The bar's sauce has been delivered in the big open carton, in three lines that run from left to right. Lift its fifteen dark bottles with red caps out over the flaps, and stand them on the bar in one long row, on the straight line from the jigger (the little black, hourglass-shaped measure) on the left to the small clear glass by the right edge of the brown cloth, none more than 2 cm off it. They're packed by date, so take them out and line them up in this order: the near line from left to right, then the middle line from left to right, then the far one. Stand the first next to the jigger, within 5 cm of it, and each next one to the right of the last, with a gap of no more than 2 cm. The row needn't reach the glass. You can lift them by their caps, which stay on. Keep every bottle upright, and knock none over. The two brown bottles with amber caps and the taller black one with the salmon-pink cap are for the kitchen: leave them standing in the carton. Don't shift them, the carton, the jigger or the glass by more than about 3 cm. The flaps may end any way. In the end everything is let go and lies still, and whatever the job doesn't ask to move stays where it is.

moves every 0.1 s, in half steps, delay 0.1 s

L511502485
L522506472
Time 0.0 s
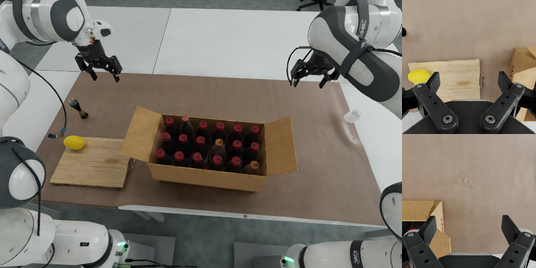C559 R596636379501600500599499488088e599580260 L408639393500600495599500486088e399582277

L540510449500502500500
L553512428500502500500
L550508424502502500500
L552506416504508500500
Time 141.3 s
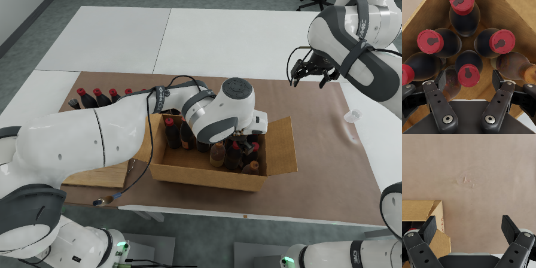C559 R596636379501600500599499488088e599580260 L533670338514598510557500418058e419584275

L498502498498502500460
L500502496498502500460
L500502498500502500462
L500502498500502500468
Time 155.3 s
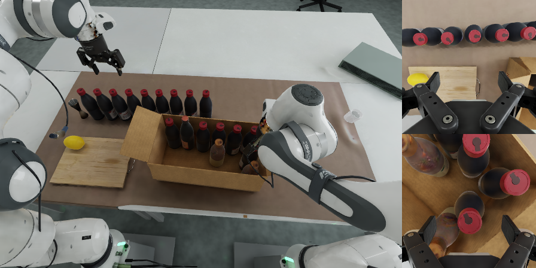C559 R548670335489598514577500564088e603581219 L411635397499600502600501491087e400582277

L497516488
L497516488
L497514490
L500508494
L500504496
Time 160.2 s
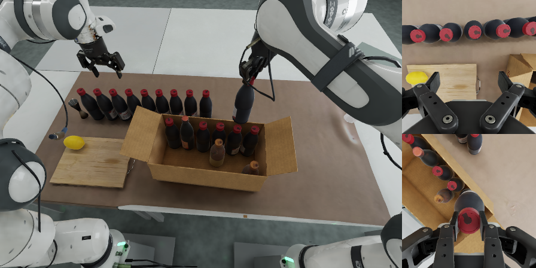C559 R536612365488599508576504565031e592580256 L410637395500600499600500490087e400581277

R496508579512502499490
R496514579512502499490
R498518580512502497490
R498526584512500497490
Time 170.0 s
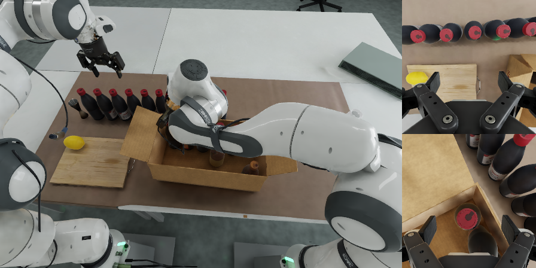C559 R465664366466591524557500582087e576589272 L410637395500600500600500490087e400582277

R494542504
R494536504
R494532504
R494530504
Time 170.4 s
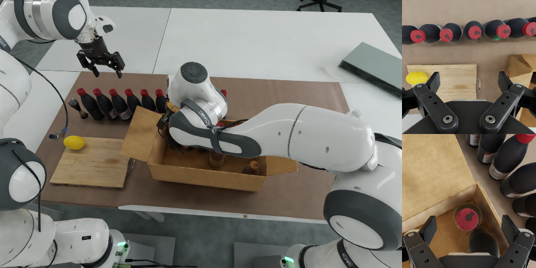C559 R465666366466591524557500582087e575589273 L410637395500600500600500490087e400582277

R496530504
R496528502
R498520502
R498508500
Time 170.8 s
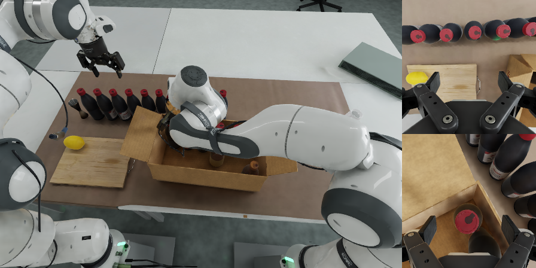C559 R464670366466591524558500582087e575589274 L410637395500600500600500490087e400582277

hold
R502494500
R502494500
R502494500
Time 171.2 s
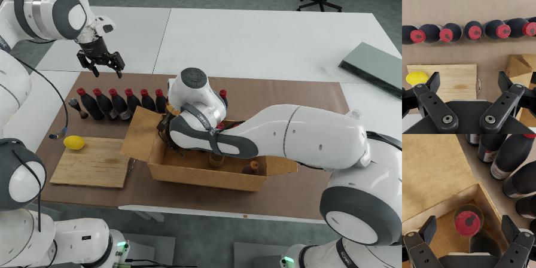C559 R464670366465591524558501582087e575590274 L410637395500600500600500490087e400582277

R502494500
R502494500
R502494500
R502494500
R502496500
R502496500
hold
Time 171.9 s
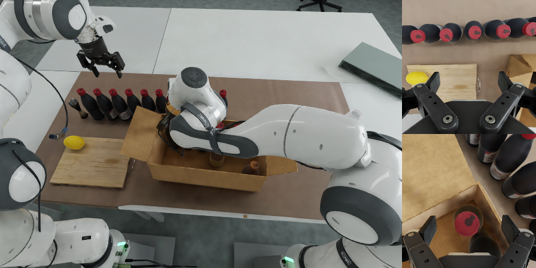C559 R464670366465591524558501582087e575590274 L410637395500600500600500490087e400582277

hold
hold
hold
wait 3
R502502498500500498460
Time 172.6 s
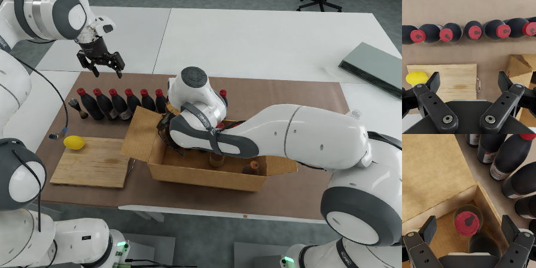C559 R464669366465591524558501582087e575590274 L410637395500600500600500490087e400582277

R502500498500500498460
R502500500500500500460
R500500500500500500460
R500500500500500500460
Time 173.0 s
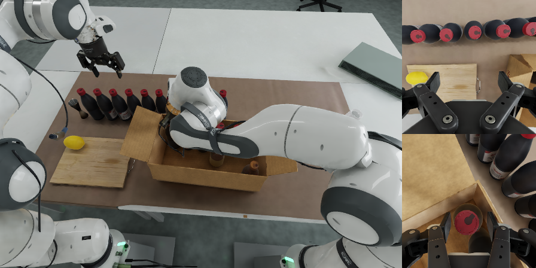C559 R465670366466591524558500582045e575590274 L410637395500600500600500490087e400582277

R500500500500500500460
R500500500500500500469
R500500500500500500469
R500500500500500500469
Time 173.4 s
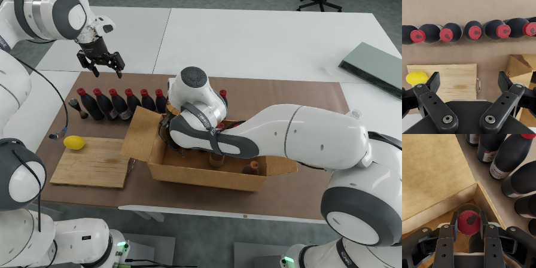C559 R465670366466591524558500582032e575590274 L410637395500600500600500490087e400582277

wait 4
R500484500
R500466500
R500428500
R496390502
R494350502
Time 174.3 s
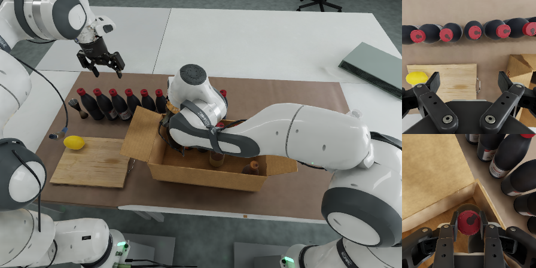C559 R466665366467592523558500582032e575589273 L410637395500600500600500490087e400582277

R492326501502502504490
R490318497502502506490
R486320495500502506490
R482326495500502506490
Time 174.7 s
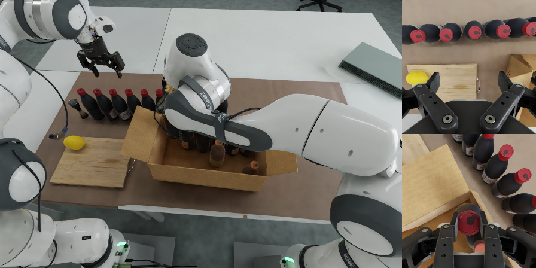C559 R467640367468591525559498581032e577587270 L410637395500600500600500490087e400582277

R480330498498502506490
R476332500498504506490
R470332504500504506490
R485350513500502506490
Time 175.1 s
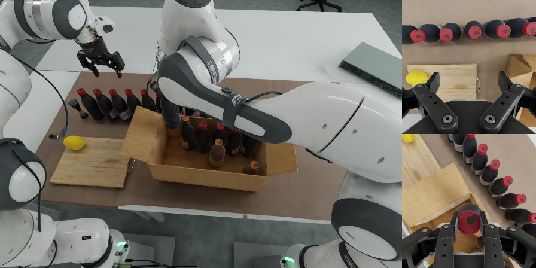C559 R469615363470592526561498579032e575588270 L410637395500600500600500490087e400582277

R502370522501502508490
R528414532501502508490
R549446536501502508490
R563468533500500506490
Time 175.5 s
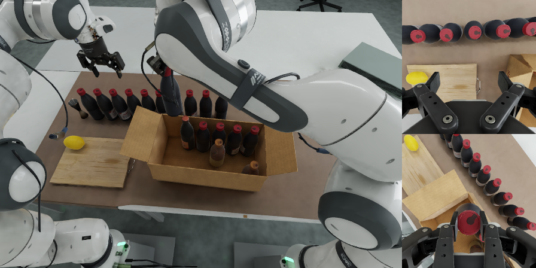C559 R474599365470591527564499577032e573590273 L410637395500600500600500490087e400582277

R550480522500496506490
R557490510500494506490
R564498503500494506490
R576506502500494506490
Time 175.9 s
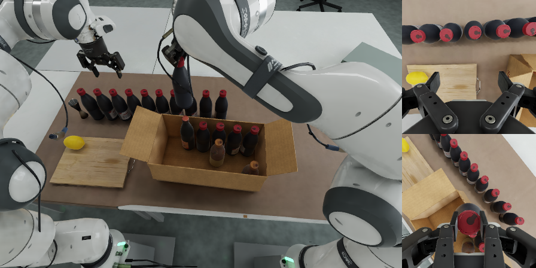C559 R484598370471592527566499575032e577588272 L410637395500600500600500490087e400582277

R564504501500496506490
R569510505502496506490
R569516507503496508490
R573522513503496510490
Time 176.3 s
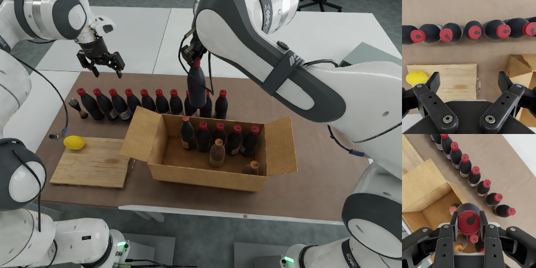C559 R496600372472592527567498574032e583584267 L410637395500600500600500490087e400582277

R559518510503496510490
R561522509503496508490
R561524511503496510490
R565528515503496510490
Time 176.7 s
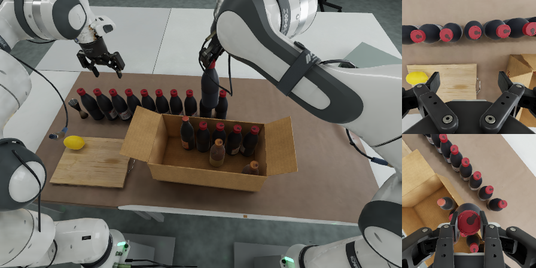C559 R508604375473592527568499574032e588582262 L410637395500600500600500490087e400582277

R553522512505496510490
R555524514505496510490
R553526514505496510490
R559532518505496510490
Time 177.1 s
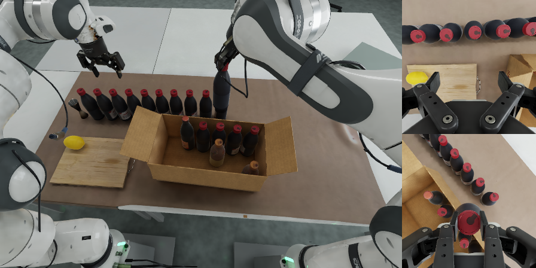C559 R518610378473593527569499573032e591580258 L410637395500600500600500490087e400582277

R547524516505496510490
R548528518505496512490
R548530520505496512490
R554536526507496512490
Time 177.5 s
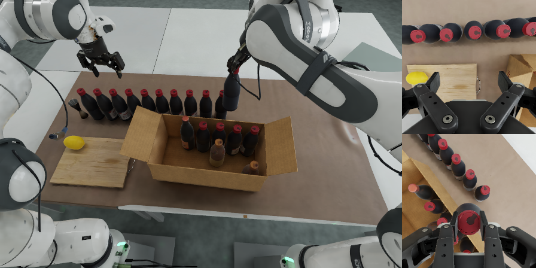C559 R528616382473593527569499572032e593580256 L410637395500600500600500490087e400582277

R542528521507496510490
R540532523507496510490
R538534525507496510490
R542540531507496510490
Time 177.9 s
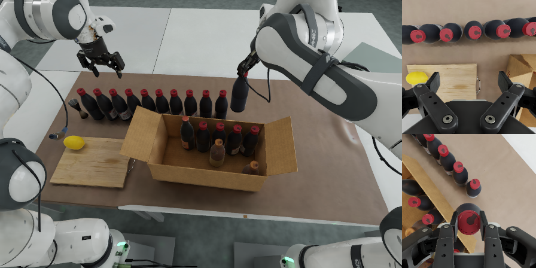C559 R537624386474593527570499571032e594580256 L410637395500600500600500490087e400582277

R534532526507496510490
R530538530505498512490
R527542536507498512490
R527552544507498512490
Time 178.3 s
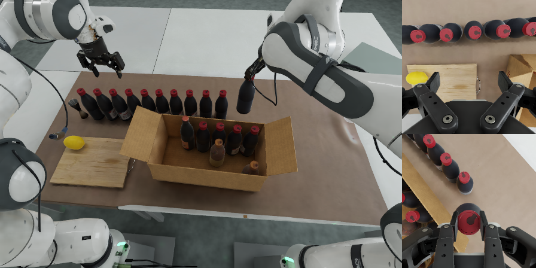C559 R545632389474593527571499570032e595580256 L410637395500600500600500490087e400582277

R519542541507496510490
R510550547505496510490
R502556554507496510490
R499566562507496510490
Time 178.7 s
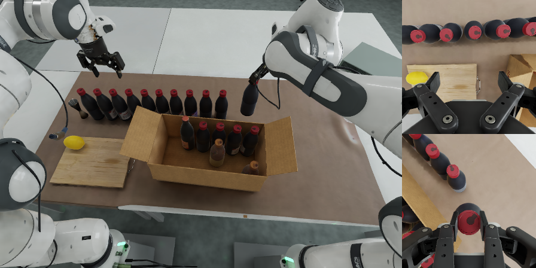C559 R550641393474593527571499570032e595580259 L410637395500600500600500490087e400582277

R496554554507496510490
R486558551505498510490
R476562550507498510490
R468566551507498510490
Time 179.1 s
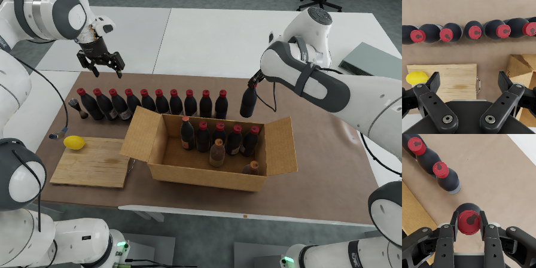C559 R551651399474593528572499569032e595582264 L410637395500600500600500490087e400582277

R467554543507496510490
R458548533507496510490
R454538526507496510490
R451532518507496510490
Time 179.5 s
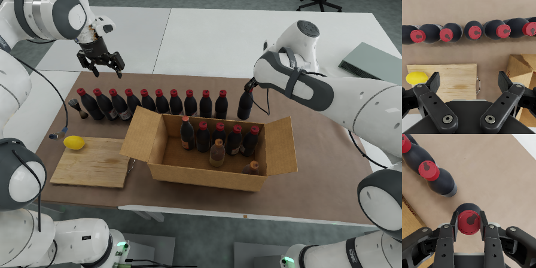C559 R549662403474593528572499569032e594583269 L410637395500600500600500490087e400582277

R453526516507496510490
R459522513507498510490
R467510515507498510490
R469508514505500510490
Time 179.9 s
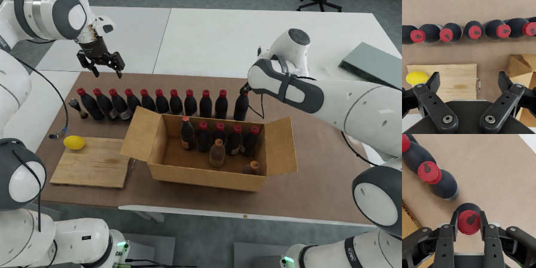C559 R546667403474592528571499570032e593584271 L410637395500600500600500490087e400582277

R471506514505500510490
R469506514505500510490
R467510515507500510490
R465510515507500510490
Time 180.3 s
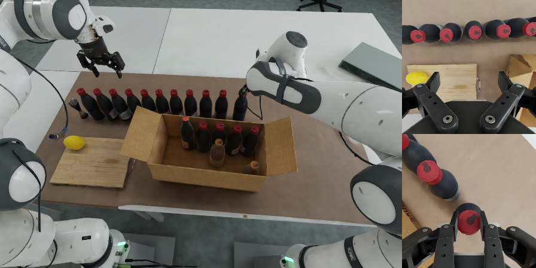C559 R545668403474592528571499570032e592585272 L410637395500600500600500490087e400582277

R467508515505500510490
R471504514505500510490
R475498514505500510490
R477494514505502510490
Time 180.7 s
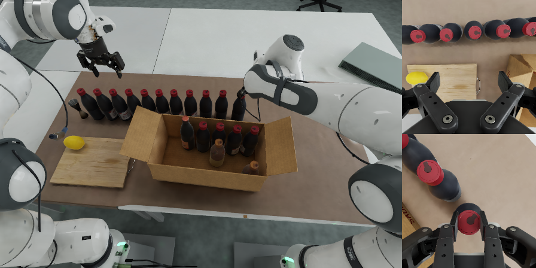C559 R544670403474592527571499571032e592585273 L410637395500600500600500490087e400582277

R477492514505500510490
R477492514507500510490
R477492514507500510490
R481494511504500506490
R488498507
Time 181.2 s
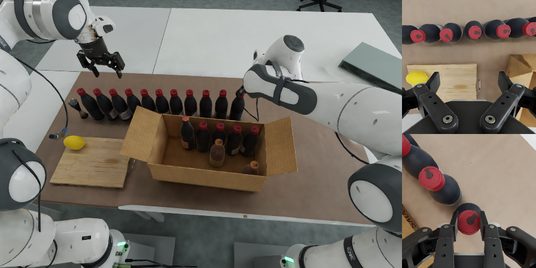C559 R541669404471591529572500570032e592585273 L410637395500600500600500490087e400582277

R494500504
R498500504
R500498504
hold
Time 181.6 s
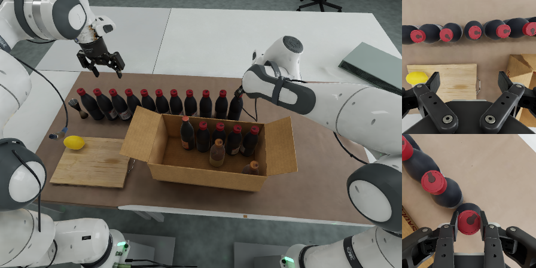C559 R541670404471591530571500570032e592585273 L410637395500600500600500490087e400582277

hold
hold
R500498502500500500540
R500496502500500500540
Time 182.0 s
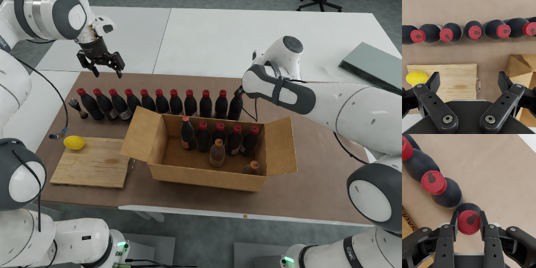C559 R541670404470591530571500570032e592585273 L410637395500600500600500490087e400582277

R500488502500500500540
R502482500500500500540
R497464486496500500533
R494446474494500498519
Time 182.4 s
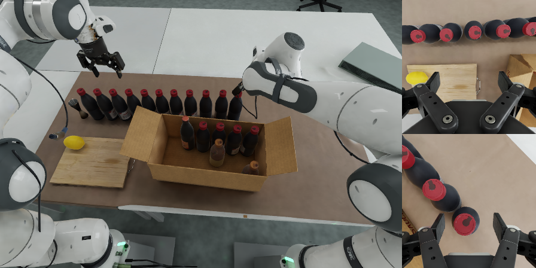C559 R540665407470590532571499570081e592585273 L410637395500600500600500490087e400582277

R470432442490500495507
R445424414487502493500
R436442399487502489500
R442464396487504483500
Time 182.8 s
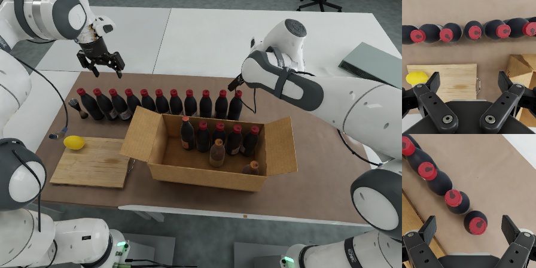C559 R531652400468590529570502572088e591584269 L410637395500600500600500490087e400582277

R455484403487504481500
R478502427489506483500
R481510433489506481500
R479514431489506481500
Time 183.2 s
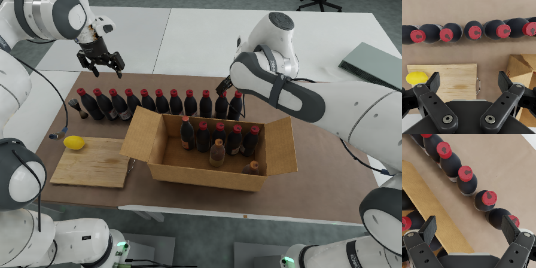C559 R521648389471592524569503572088e590582264 L410637395500600500600500490087e400582277

R468512424488506479500
R477510436491506481500
R477514434491506481500
R479518431491506481500
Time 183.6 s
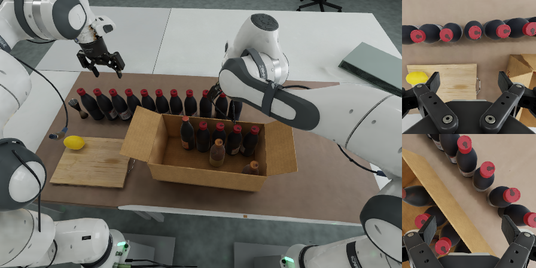C559 R512648380475595519569504572088e589582263 L410637395500600500600500490087e400582277

R472524426490506479500
R483522437493506481500
R481532439495506480500
R484544441495506480500
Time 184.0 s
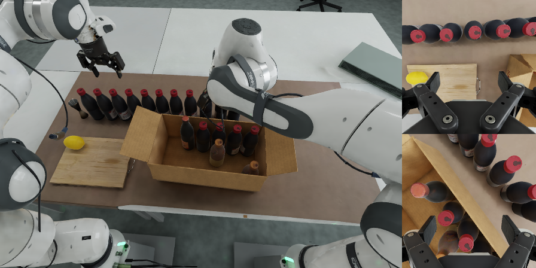C559 R504650370478596515569504573088e587582262 L410637395500600500600500490087e400582277

R479554437495508480500
R490552453495506482500
R501564466497506484500
R513572481499506484500
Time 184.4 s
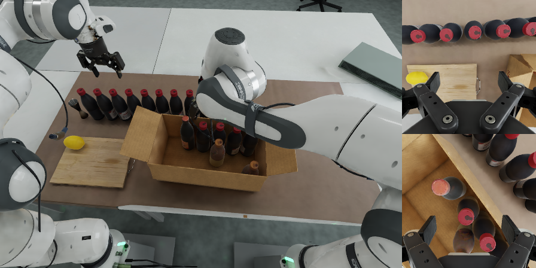C559 R498653363481597512569505572088e586582261 L410637395500600500600500490087e400582277

R517576487499506486500
R513572491501506488500
R514566493503506488500
R516558497503506488500
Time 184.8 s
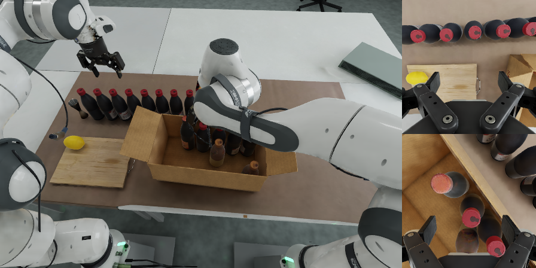C559 R498661361483598510569505572088e585582262 L410637395500600500600500490087e400582277

R518550497503506490500
R520546498503506490500
R520544498505506490500
R520544498505506490500
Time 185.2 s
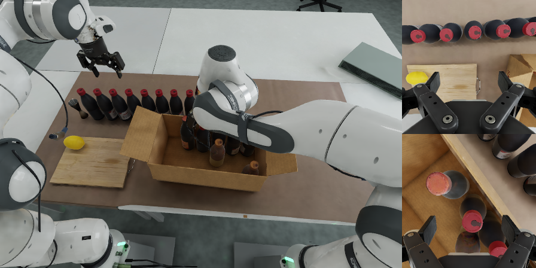C559 R497664361483598510570505572088e585583263 L410637395500600500600500490087e400582277

R520544498503504490500
R520538497503504490500
R520534498503504490500
R518528499503504490500
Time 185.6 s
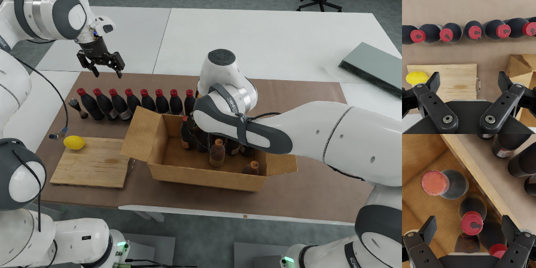C559 R498666361483598510570505572088e585583263 L410637395500600500600500490087e400582277

R518526499503504490500
R520526498503504490500
R520526498503504490500
R516522497503504492500
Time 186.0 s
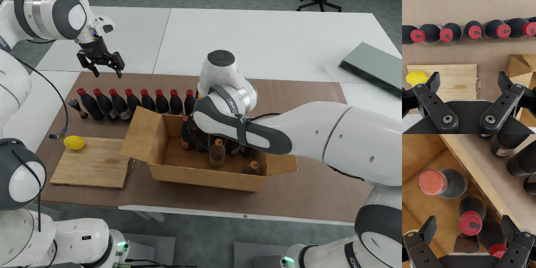C559 R499668361485598511570503571088e585583263 L410637395500600500600500490087e400582277

R510516497504502496500
R504508498
hold
R502496500
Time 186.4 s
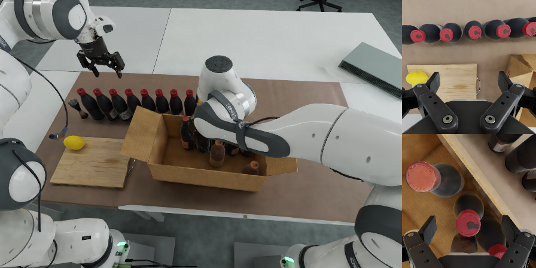C559 R500671361487598512571500571088e584583263 L410637395500600500600500490087e400582277

R502494500
R502494500
R502494500
R502494500
R502494498
R502494498
R502496498
R502498498
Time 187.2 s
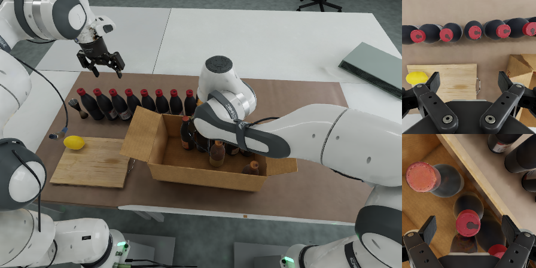C559 R500670361487598513571500571088e585583263 L410637395500600500600500490087e400582277

R502500498
hold
hold
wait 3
R504502498498500498460
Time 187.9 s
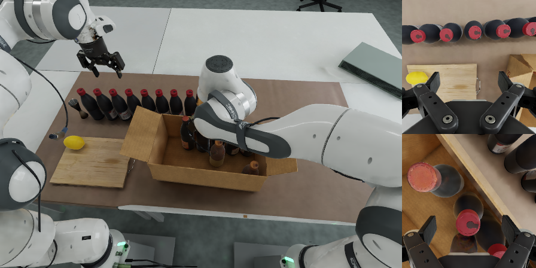C559 R500670361487598513571500571088e585583263 L410637395500600500600500490087e400582277

R502500498498500498460
R502500500498500498460
R502500500500500500460
R500498502500500500460
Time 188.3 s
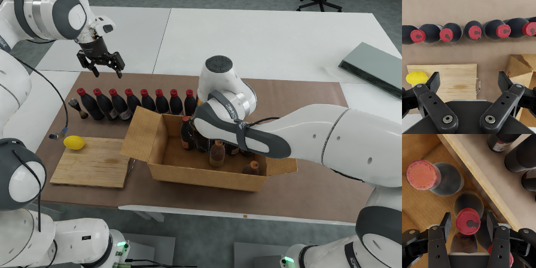C559 R500670360488598512571500571045e585583263 L410637395500600500600500490087e400582277

R500498502500500500460
R500498502500500500469
R500498502500500500469
R500498502500500500469
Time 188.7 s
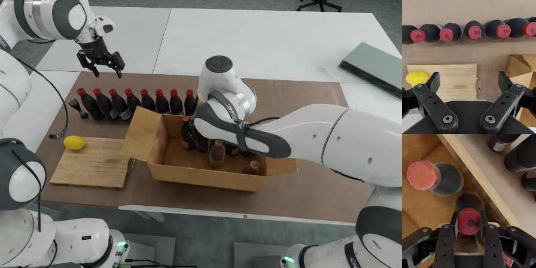C559 R500670360488598512571500571031e585583263 L410637395500600500600500490087e400582277

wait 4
R500482502
R500466502
R498430502
R496396504
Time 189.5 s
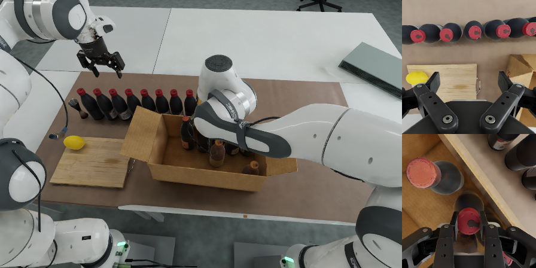C559 R500668360489599511571500570031e585582262 L410637395500600500600500490087e400582277

R496360506
R494340504
R494330504502502504490
R492330505
